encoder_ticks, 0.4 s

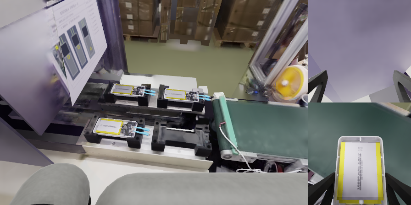R joints -74 99 -107 -79 69 -15 -40, 302 -534 267, 62 25 -75, 38 -92 1, 67. L joints 44 17 125 -132 27 -37 -84, 162 463 503, 91 25 -32, -34 3 -94, 89. Torso joints 668. Base. Camera 62 59 676, 69 -1 -72, 0 -100 1
1205,3172,827,1145,2834,1875,1591,67,2551,2239,3469,550,2359,1626,1095,89,668,0,0,2048

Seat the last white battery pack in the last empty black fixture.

1120,3196,795,992,2685,1894,1591,55,2551,2239,3469,550,2359,1626,1095,89,668,0,0,2048
